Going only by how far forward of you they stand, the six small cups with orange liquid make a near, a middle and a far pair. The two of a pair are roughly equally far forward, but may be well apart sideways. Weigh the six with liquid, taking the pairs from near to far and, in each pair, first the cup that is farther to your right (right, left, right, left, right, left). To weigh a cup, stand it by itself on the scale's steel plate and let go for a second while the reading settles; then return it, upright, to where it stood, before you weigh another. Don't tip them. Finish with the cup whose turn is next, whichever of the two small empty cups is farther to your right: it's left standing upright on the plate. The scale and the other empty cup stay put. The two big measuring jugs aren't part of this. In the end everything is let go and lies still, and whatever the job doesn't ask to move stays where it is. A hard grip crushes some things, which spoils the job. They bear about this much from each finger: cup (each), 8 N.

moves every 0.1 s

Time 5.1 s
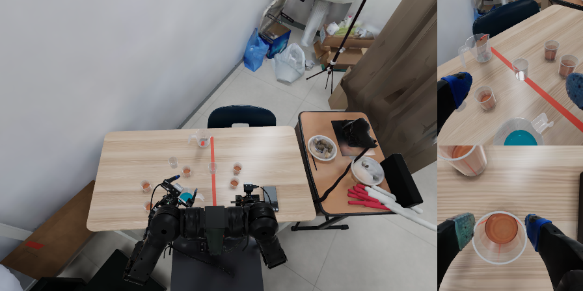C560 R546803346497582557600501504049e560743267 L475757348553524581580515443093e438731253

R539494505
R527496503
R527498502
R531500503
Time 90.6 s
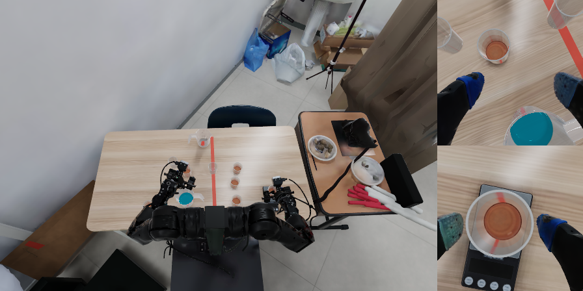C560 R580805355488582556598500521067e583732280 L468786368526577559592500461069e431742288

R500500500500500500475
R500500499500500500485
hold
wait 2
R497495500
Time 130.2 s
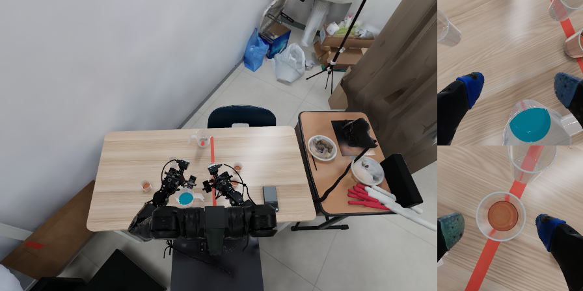C560 R502801368475582551589499546070e549751300 L468787367523582552592499461070e431742291

R499498502
R499498502
R499499502
R499499502
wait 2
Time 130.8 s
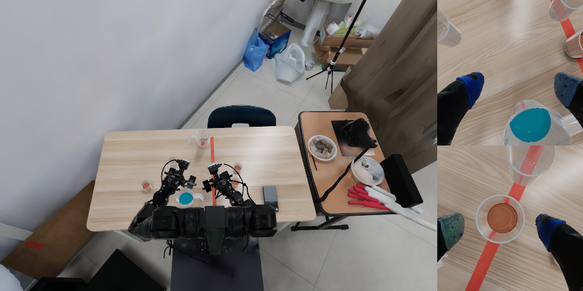C560 R502800369475582551589499546070e549751300 L468787367523582552592499461070e431742291

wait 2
R499508501
R498516502
R499520500
R500519499
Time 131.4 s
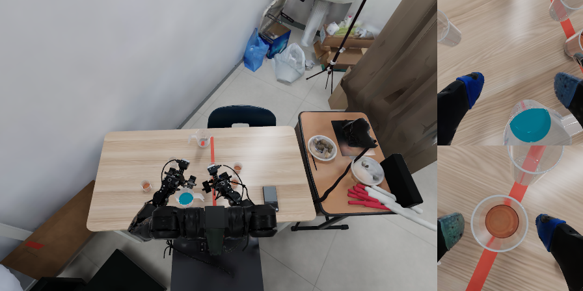C560 R501806370475582552589499546070e547751301 L468786367523582552592499461070e431742291

R500514499499500500488
R500511499499500500488
R500505500500500500482e503499505
R500502500500500500488e504499504
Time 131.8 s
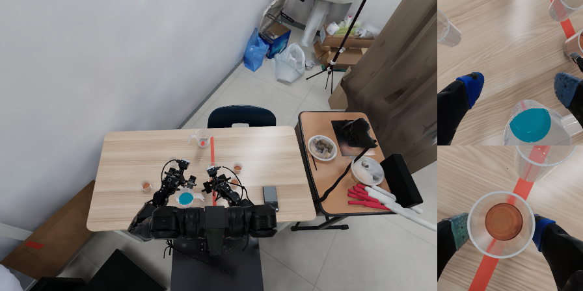C560 R500809369474582551589500546052e546751302 L468786367523582552592499461070e431742291

R502500501500500500493
R503501500
R503501500
R503501500
R504495499
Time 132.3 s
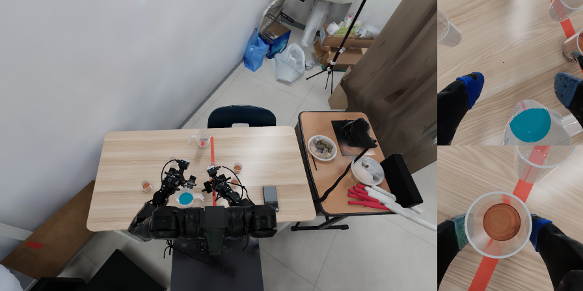C560 R500809369474582551589499546049e548751302 L468786367523582552592499461070e431742291

R504490497
R510477492500501500500
R514468485500502501500
R525463481501504501500
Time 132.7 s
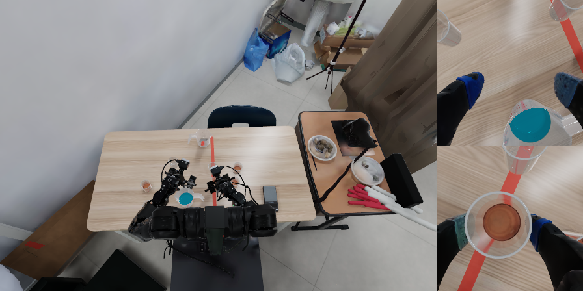C560 R506800366476583551590499544049e554750298 L468786367523582552592499461070e431742291

R530463478501504501500
R533472481501504501500
R531481485501504501500
R532486487500504500500
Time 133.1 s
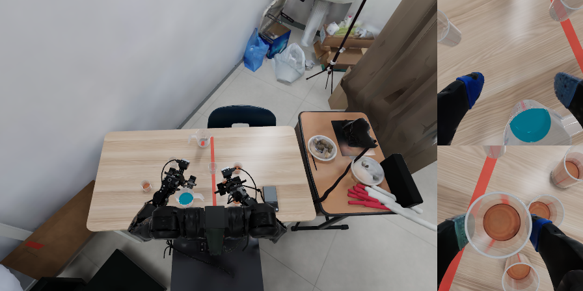C560 R520790359479582553592499538049e566747290 L468786367523582552592499461070e431742291

R533492489500503500500
R535496492501503500500
R536499492500503500500
R536502493500503500500
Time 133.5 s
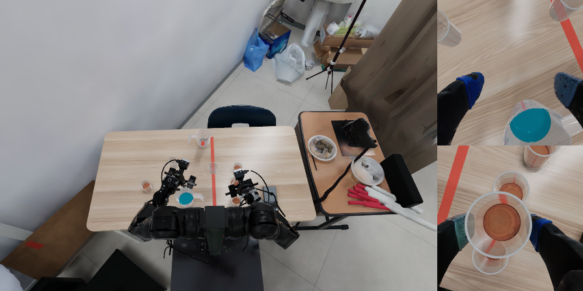C560 R534789357481582554594499534049e575741284 L468786367523582552592499461070e431742291

R537505495500503500500
R537508495499503500500
R539510496499504499500
R538510496500504499500
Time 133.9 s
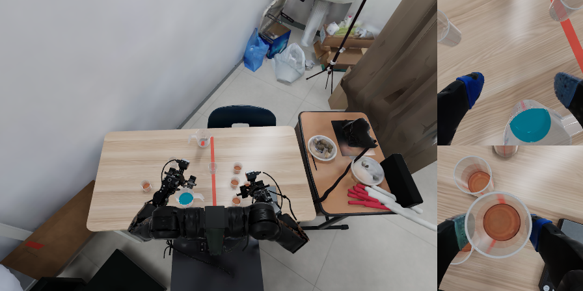C560 R548791356483581555595500530049e580735280 L468786367523582552592499461070e431742291

R537511495499504499500
R537512495499503500500
R538512496499503500500
R539512495499504499500
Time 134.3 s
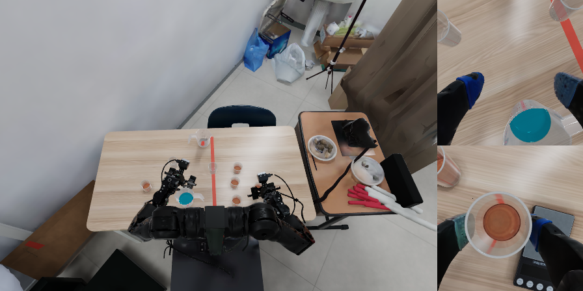C560 R562795356485582556596500526049e583731278 L468786367523582552592499461070e431742291

R536513495499504499500
R531513495499503499500
R526511496
R520508497500502500500
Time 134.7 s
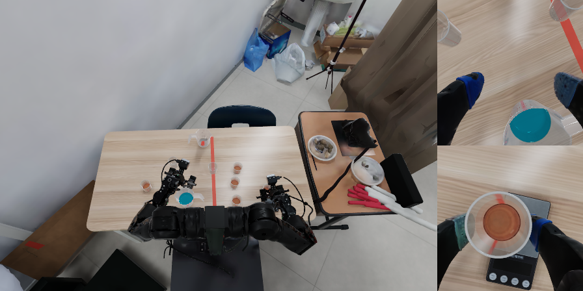C560 R573800354487582555597499523049e584730278 L468786367523582552592499461070e431742291

R515506498
R511506500
R508506500
R506506501
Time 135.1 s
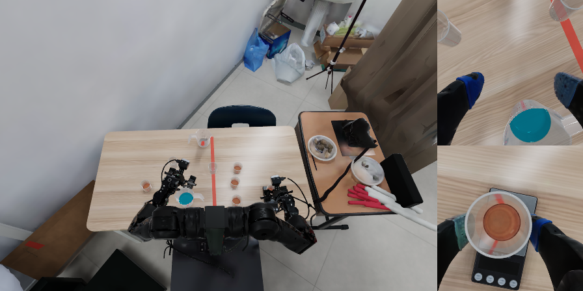C560 R578802354488582556598499522049e584730279 L468786367523582552592499461070e431742291

R504507499
R503506499
R503506499500501500500
R503506499
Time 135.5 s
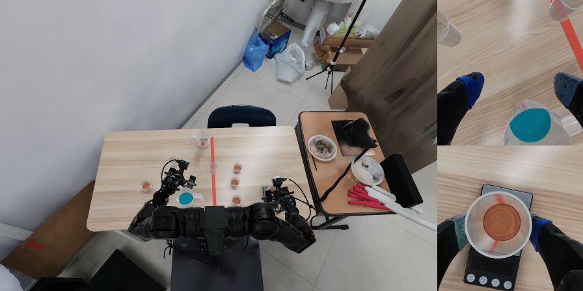C560 R580804354489582556598499521049e584731280 L468786367523582552592499461070e431742291

R501504499
R499502500
R498501500
R498501500
R498501500
R498501500
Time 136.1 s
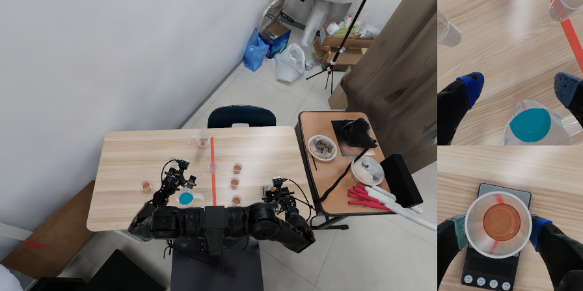C560 R581805354489582556598499521049e584731280 L468786367523582552592499461070e431742291

hold
hold
hold
R499500499500500501524
R499500499500500501524
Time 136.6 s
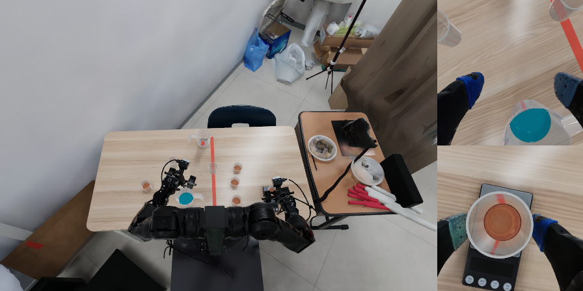C560 R580805354489582556598499521064e584731280 L468786367523582552592499461070e431742291

R500500499500500500514
hold
hold
hold
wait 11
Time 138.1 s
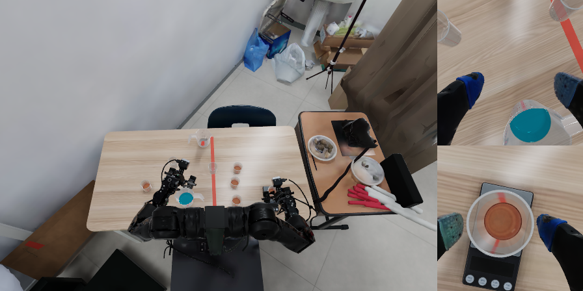C560 R580805354488582556598499521072e584731280 L468786367523582552592499461070e431742291

R500500500500500500475
R500500501500500500475
R500500500500500500485
hold
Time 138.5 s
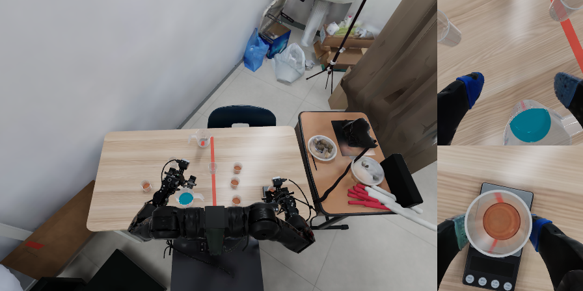C560 R580805354488582556598499521049e584731280 L468786367523582552592499461070e431742291

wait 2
R498495501
R495490501
R482484503500499500500
R472481504500497500500
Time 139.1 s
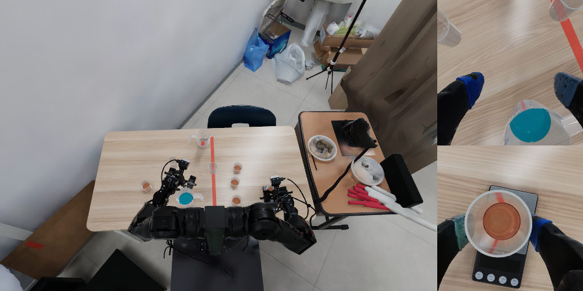C560 R576801354489583555598499521049e584730279 L468786367523582552592499461070e431742291

R474485503501497501500
R474488503501497501500
R470489502
R463487503501496500500
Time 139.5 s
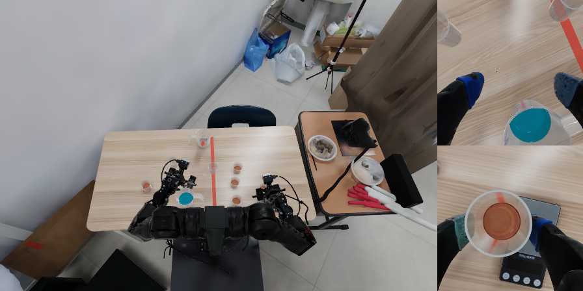C560 R565797354487583555597499524049e584731278 L468786367523582552592499461070e431742291

R460488503501496501500
R461487505501496501500
R461486506501496501500
R461487506501496501500
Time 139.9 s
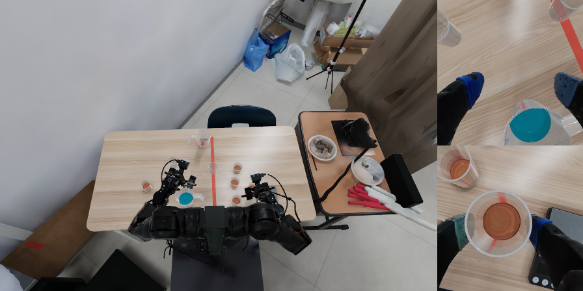C560 R551793354485583554596499529049e581734279 L468786367523582552592499461070e431742291

R460488506502496501500
R461489505502496501500
R461491505501496501500
R460492507501496501500
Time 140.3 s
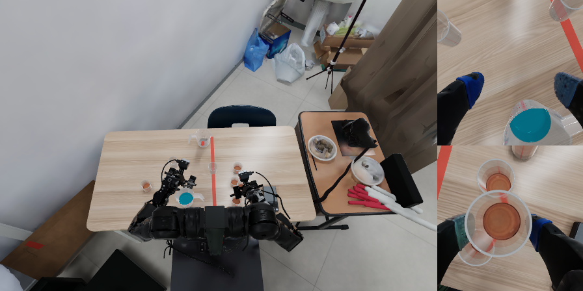C560 R536790355482583553594499534049e576740283 L468786367523582552592499461070e431742291

R460493507501496501500
R461497509501496501500
R462502511501496501500
R465505512501497500500
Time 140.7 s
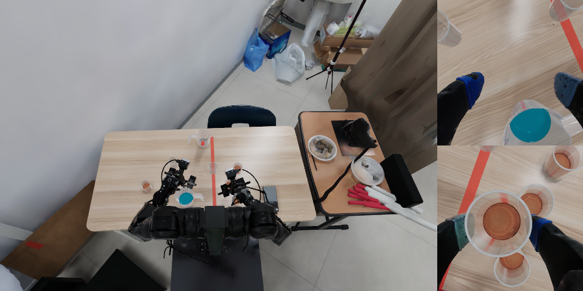C560 R521790358479582553592499539049e567746289 L468786367523582552592499461070e431742291

R468511513500497500500
R470516515500497500500
R473519516500497500500
R477521515500496500500
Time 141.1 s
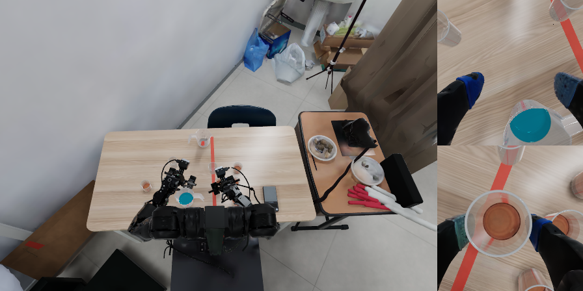C560 R509796363476582552591500542049e558750295 L468786367523582552592499461070e431742291

R483521513501497499500
R488519511
R489516509500498500500
R492511508
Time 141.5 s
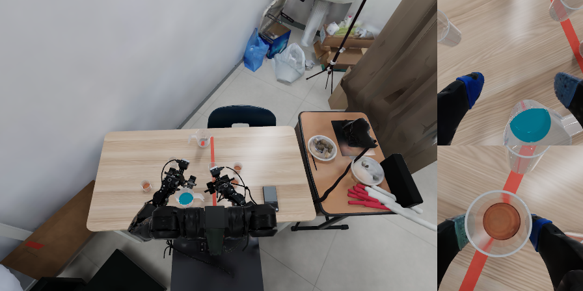C560 R504804367475582552590499544049e552751299 L468786367523582552592499461070e431742291

R495509506
R495508504
R495507504
R496506504
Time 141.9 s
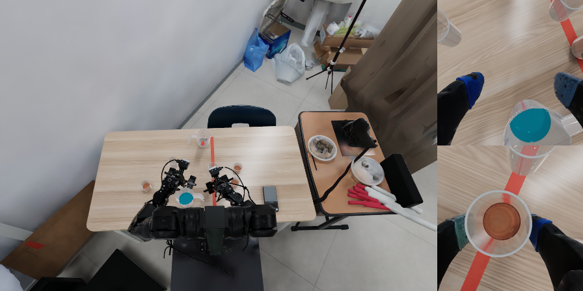C560 R503807368475582551590499545049e550751300 L468786367523582552592499461070e431742291

R496505504
R496506503
R496506503
R497503502
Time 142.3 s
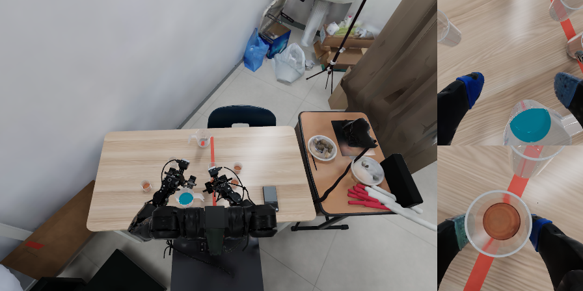C560 R502809369475582552590499545049e548751301 L468786367523582552592499461070e431742291

hold
hold
hold
R499500500499499500522
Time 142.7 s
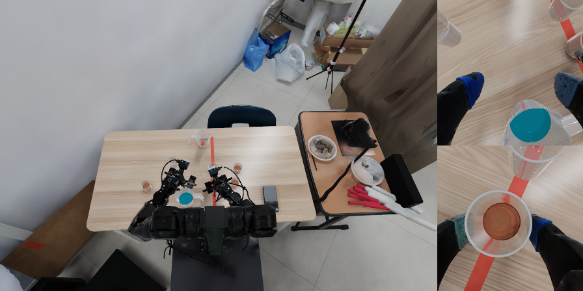C560 R502809369475582552589499545053e548751302 L468786367523582552592499461070e431742291

R499500500499499500522
R502495498500499500513
R504490495
R508483484
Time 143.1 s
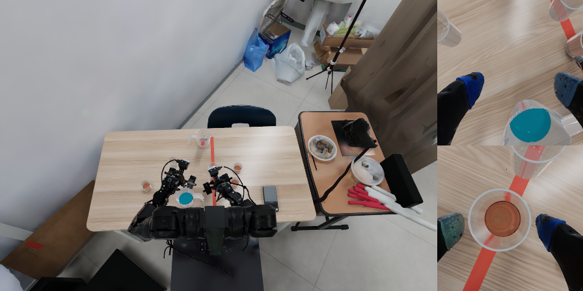C560 R502807368474582551589500546070e550751300 L468786367523582552592499461070e431742291

R511480474
R509485478
R510484479
R514482475
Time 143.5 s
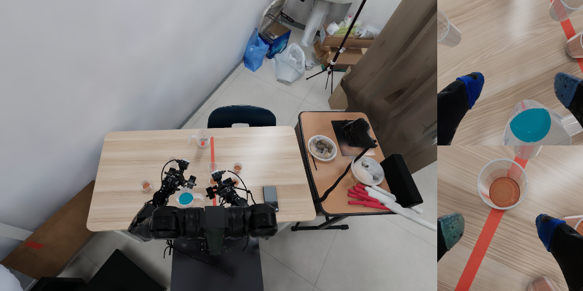C560 R507800358474582551589500546070e557750294 L468786367523582552592499461070e431742291

R512486479
R512488494
R517487506
R523490519 L504502500
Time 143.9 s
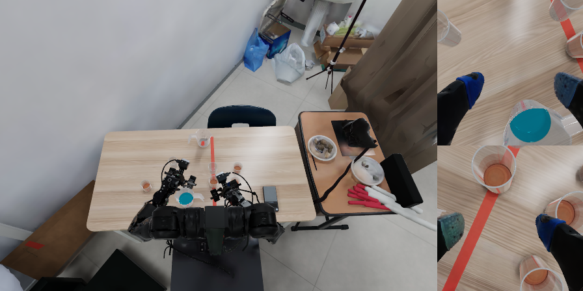C560 R512796356473583550589500546070e563748291 L468786367523582552592499461070e432742291

R523492528 L508503499
R522492531 L509503500
R524496529 L518506499
R525498528 L524508500
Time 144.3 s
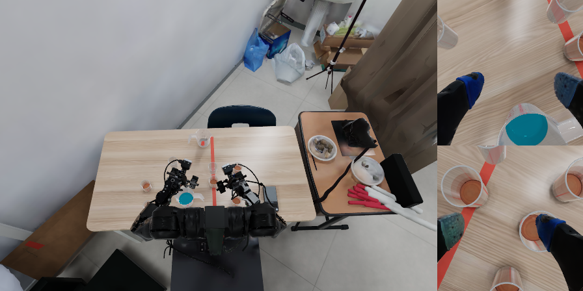C560 R520795367473582550588501547070e565747296 L472788368522582553592500462070e434744292

R528498531 L530509499
R519498521 L519505499
R518499520 L522507499
R520500524 L529511500
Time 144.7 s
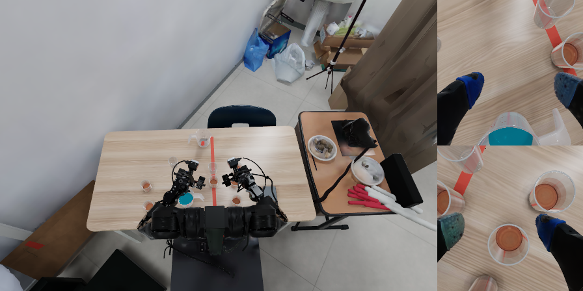C560 R526795376473582550588501547070e566745302 L481791368522582553592501462070e439747294

R526498532 L539512498
R523498527 L535512498
R517499518 L530511500
R512500513 L526510499
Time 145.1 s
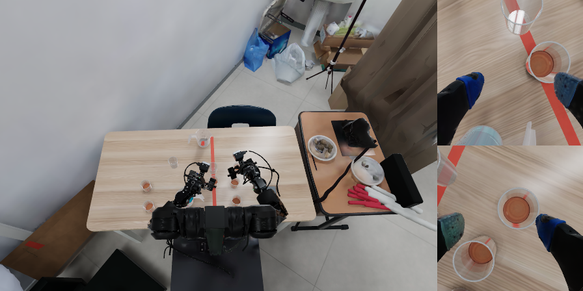C560 R533795385474582550589500547070e566743308 L493796368522582552592500461070e448750297

R510499511 L522508499
R507498509 L515505500
R504498505 L512505500
R502498502 L510505501
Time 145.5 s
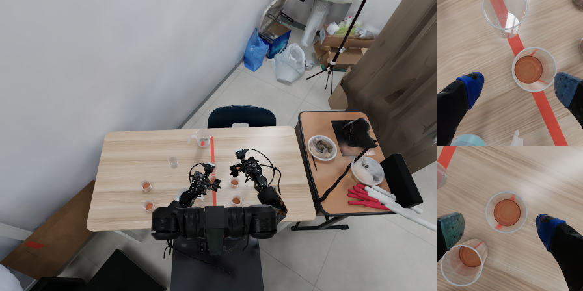C560 R535795387474583550589500546070e566743309 L498798368522582552592499461070e452751298

R501498502 L510505500
R501498502 L509504501
R501498502 L508504501
R501498501 L508504500
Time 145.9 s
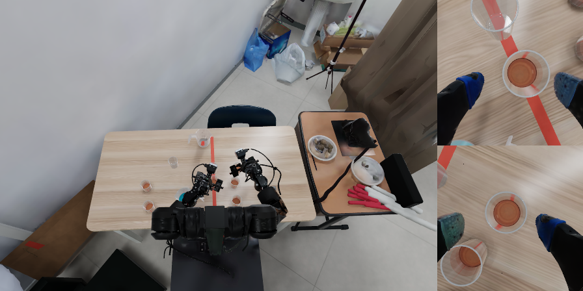C560 R536795387474582550589500546070e566743309 L501800368522582552592499461070e454751299

L508504500
L506502500
L504500500
L502499501
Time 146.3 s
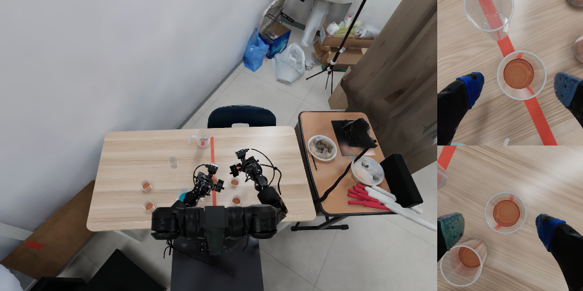C560 R536795387474582550589500546070e566743309 L502801368522582552592499461070e455752299

L502499501
L502500500
hold
hold
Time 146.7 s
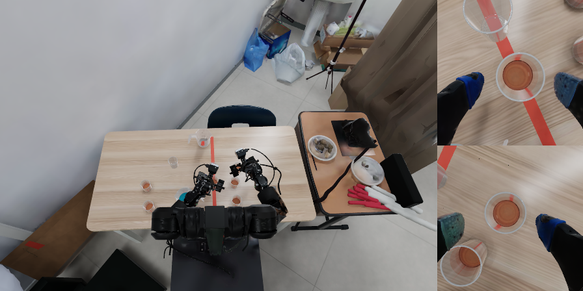C560 R536795387474582551589500546070e566743309 L503801369523582552592499461070e456752299

hold
L502508500
L504516501
L502520500
L500519500
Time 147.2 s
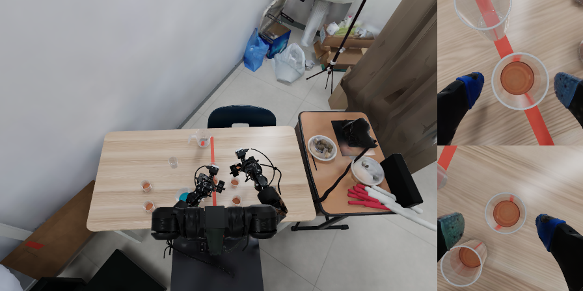C560 R536795387474582551589500546070e566743309 L503807369522582553593500462070e458752300

L500514499500501500488
L501510499499501500488
L501505499499500500483
L501502500500500500489
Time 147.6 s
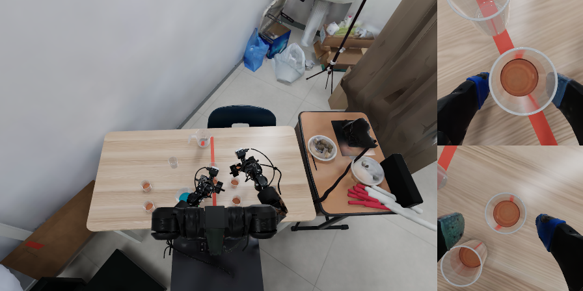C560 R536795387474582551589500546070e566743309 L503810369521582553592500462052e459752300

L501500500500500499494
hold
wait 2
L498495501
L497490502
